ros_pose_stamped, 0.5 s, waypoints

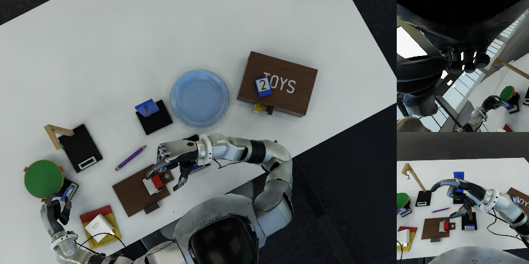R 173 73 280, -62 78 -11, -66 -59 -46, 66, tips -12 -53 139, -14 -134 135, 5 -76 88, 19 -80 86, 30 -85 75. L 245 372 66, 55 -68 -48, 80 59 8, 7, tips 1 84 131, -2 105 131, 7 79 84, 22 81 85, 36 82 77. Camera 183 -22 1339, 6 -3 -100, -40 -92 0
right_pose: {position: {x: 0.1727, y: 0.0732, z: 0.2798}, orientation: {x: -0.728, y: 0.153, z: 0.516, w: 0.425}}
right_gripper: {position: 0.0660}
right_thumb: {thumb_x: -0.0121, thumb_y: -0.0526, thumb_z: 0.1393}
right_index: {index_x: -0.0140, index_y: -0.1342, index_z: 0.1346}
right_middle: {middle_x: 0.0051, middle_y: -0.0760, middle_z: 0.0876}
right_ring: {ring_x: 0.0192, ring_y: -0.0796, ring_z: 0.0856}
right_little: {little_x: 0.0303, little_y: -0.0849, little_z: 0.0751}
left_pose: {position: {x: 0.2452, y: 0.3722, z: 0.0663}, orientation: {x: 0.405, y: 0.760, z: -0.198, w: 0.468}}
left_gripper: {position: 0.0070}
left_thumb: {thumb_x: 0.0006, thumb_y: 0.0845, thumb_z: 0.1311}
left_index: {index_x: -0.0024, index_y: 0.1051, index_z: 0.1305}
left_middle: {middle_x: 0.0067, middle_y: 0.0787, middle_z: 0.0845}
left_ring: {ring_x: 0.0216, ring_y: 0.0810, ring_z: 0.0846}
left_little: {little_x: 0.0356, little_y: 0.0819, little_z: 0.0770}

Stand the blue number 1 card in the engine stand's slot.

right_pose: {position: {x: 0.1727, y: 0.0731, z: 0.2797}, orientation: {x: -0.728, y: 0.153, z: 0.517, w: 0.424}}
right_gripper: {position: 0.0699}
right_thumb: {thumb_x: -0.0119, thumb_y: -0.0531, thumb_z: 0.1393}
right_index: {index_x: -0.0138, index_y: -0.1337, index_z: 0.1347}
right_middle: {middle_x: 0.0051, middle_y: -0.0759, middle_z: 0.0877}
left_pose: {position: {x: 0.2454, y: 0.3718, z: 0.0527}, orientation: {x: 0.406, y: 0.761, z: -0.196, w: 0.466}}
left_gripper: {position: 0.0000}
left_thumb: {thumb_x: 0.0006, thumb_y: 0.0843, thumb_z: 0.1312}
left_index: {index_x: -0.0024, index_y: 0.1052, index_z: 0.1306}
